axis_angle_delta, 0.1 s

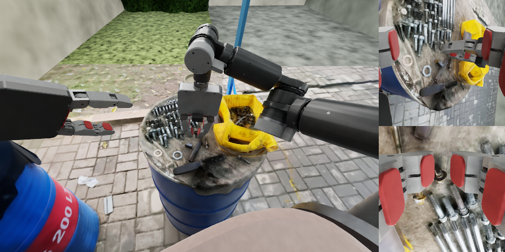R 500 -245 16, 11 0 -99, 49 87 6, 24. L 515 21 217, 30 -74 -61, -11 -66 74, 106. Base. Head -24 47. Camera 72 -33 572, 63 -27 -72, -41 -91 -1

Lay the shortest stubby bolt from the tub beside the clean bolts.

right position: 0.1 0.0 1.0; rotation: 0.55 -0.16 -0.82 0.2; gripper: 2.9
left position: 0.0 0.0 0.0; rotation: 0.43 0.31 0.85 0.1
base: 0.0 0.0 0.0
head: 0.1 0.0
